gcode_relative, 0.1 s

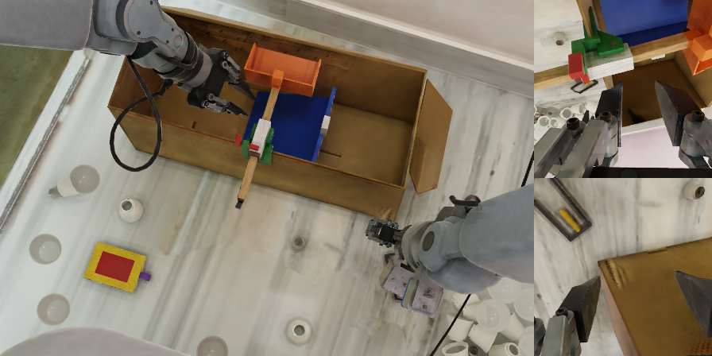R 390 -140 162, 25 22 -94, 1 97 23, 63. L 494 140 293, 12 -52 -85, 98 -8 19, 27. Camera 110 -14 1211, 29 9 -95, 30 -95 0

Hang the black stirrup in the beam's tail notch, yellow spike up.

T1 G91 G1 X-5.6 Y-15.8 Z-18.2 A-2.2 B-1.8 C5.3 S64.5
T2 G91 G1 X0.0 Y0.0 Z0.0 A0.0 B0.0 C0.0 S27.8
